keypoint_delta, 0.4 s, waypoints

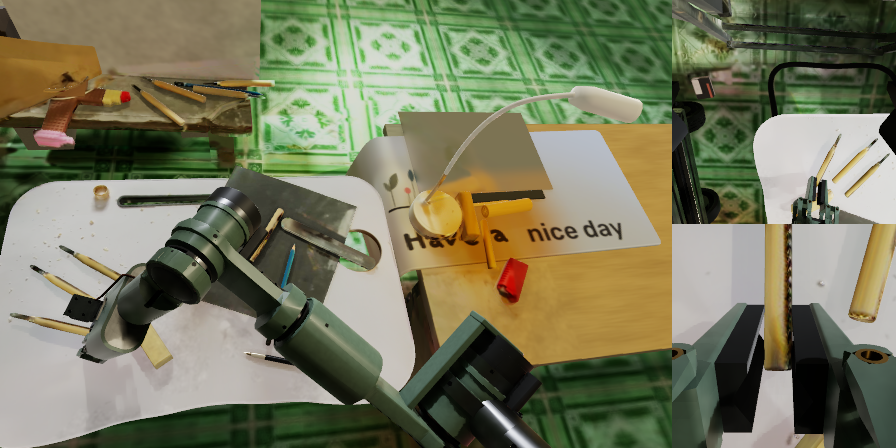R -228 680 189, -46 88 9, 19 0 98, 11. L -530 376 71, 1 100 1, -15 -1 99, 75. Camera 703, 14 86 50, 99 -16 0

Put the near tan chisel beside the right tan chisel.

R500499500497499487502499513
